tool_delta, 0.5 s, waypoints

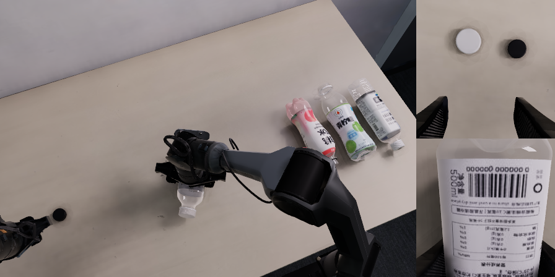R -37 916 325, 3 100 9, 99 -2 -15, 62. L -386 812 160, -12 96 27, 87 -2 49, 54. Camera 945, 0 90 43, 100 0 0

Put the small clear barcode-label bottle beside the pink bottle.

R535542403510504485460 L500500500500500500501
